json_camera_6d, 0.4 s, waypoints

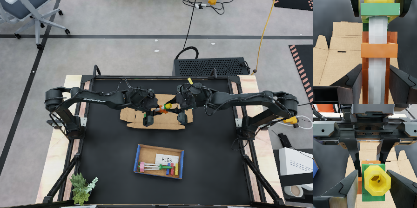R 58 15 925, -90 17 41, 1 -91 41, 32. L 17 36 976, 80 26 54, -1 91 -42, 26. Camera 1025, 0 -42 -91
{"right": {"position": [0.058, 0.015, 0.925], "rotation": [-0.445, -0.375, -0.813, 0.014, -0.911, 0.412], "gripper": 0.032}, "left": {"position": [0.017, 0.036, 0.976], "rotation": [0.601, -0.330, -0.728, -0.007, 0.909, -0.417], "gripper": 0.026}}

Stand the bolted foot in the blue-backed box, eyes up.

{"right": {"position": [0.068, 0.012, 0.918], "rotation": [-0.435, -0.379, -0.817, 0.005, -0.908, 0.419], "gripper": 0.033}, "left": {"position": [0.016, 0.037, 0.977], "rotation": [0.606, -0.326, -0.726, -0.009, 0.909, -0.416], "gripper": 0.000}}
